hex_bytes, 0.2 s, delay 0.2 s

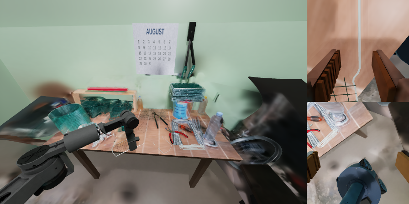R 492 181 138, 0 92 40, 78 25 -58, 68. L -151 586 364, 0 100 0, 43 0 -90, 26. Base. Camera 604, 0 51 86, 100 0 0

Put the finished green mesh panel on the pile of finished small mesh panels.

8008008008008008000007FF7FF817800800800A08800800800
